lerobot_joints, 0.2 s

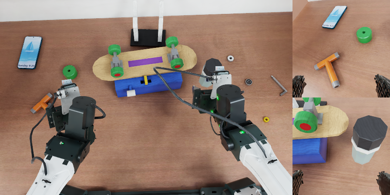R joints 15 63 34 -7 6 10, 335 -181 163, 81 9 -57, 6 -100 -7, 81. L joints -18 59 35 -20 -43 -11, 294 275 183, 71 49 -50, 37 -87 -33, 79. Camera 23 20 891, 37 0 -93, -3 -100 -1
{"right_j1.pos": 14.6, "right_j2.pos": 62.5, "right_j3.pos": 34.2, "right_j4.pos": -6.9, "right_j5.pos": 6.2, "right_j6.pos": 10.1, "right_grip.pos": 89, "left_j1.pos": -17.7, "left_j2.pos": 58.6, "left_j3.pos": 34.8, "left_j4.pos": -20.2, "left_j5.pos": -43.4, "left_j6.pos": -10.9, "left_grip.pos": 86}

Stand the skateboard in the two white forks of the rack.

{"right_j1.pos": 16.6, "right_j2.pos": 73.2, "right_j3.pos": 49.0, "right_j4.pos": -16.2, "right_j5.pos": 7.5, "right_j6.pos": 11.7, "right_grip.pos": 80, "left_j1.pos": -19.0, "left_j2.pos": 68.4, "left_j3.pos": 48.0, "left_j4.pos": -28.3, "left_j5.pos": -37.5, "left_j6.pos": -17.4, "left_grip.pos": 85}
